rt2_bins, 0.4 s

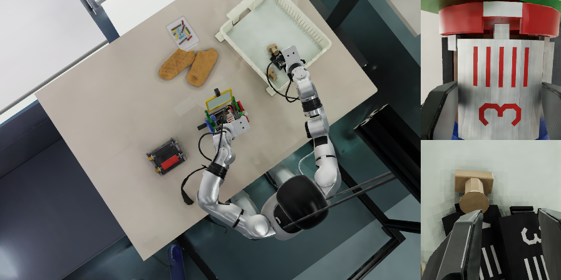R 460 -315 113, 76 -25 -60, -16 -97 20, 32. L 359 13 117, 34 -39 -85, -91 9 -40, 50. Camera 188 191 1474, 11 -7 -99, -55 -84 0

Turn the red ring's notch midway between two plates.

0 128 128 128 128 128 128 153 128 129 125 130 129 129 42
